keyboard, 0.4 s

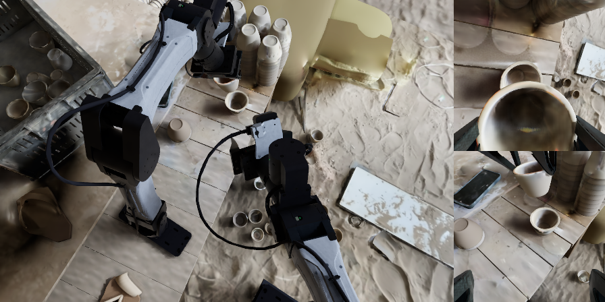R 56 586 236, -29 51 81, 95 2 32, 86. L -3 624 425, 34 93 16, 93 -30 -23, 68. Camera 785, 0 94 33, 100 0 0

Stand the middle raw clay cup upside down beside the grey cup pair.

R> a6 r11 w23 k3 q6 j24 L> a20 r16 s5 k15 q15 l13 x4
